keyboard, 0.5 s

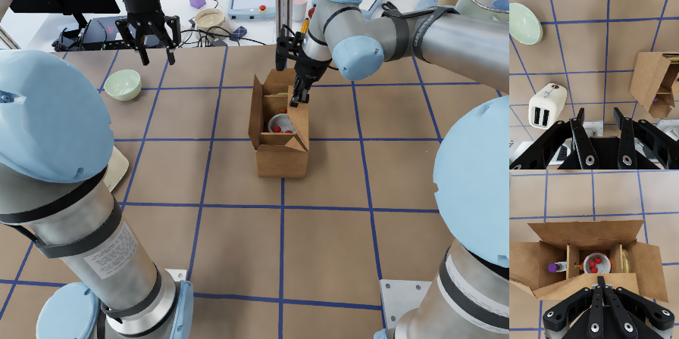R 61 604 551, -26 97 2, 8 0 100, 0. L -270 452 570, -2 95 -30, 100 0 -8, 62. Camera 775, -7 87 49, 100 8 0

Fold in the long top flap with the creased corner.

R> r29 x1 L> x1
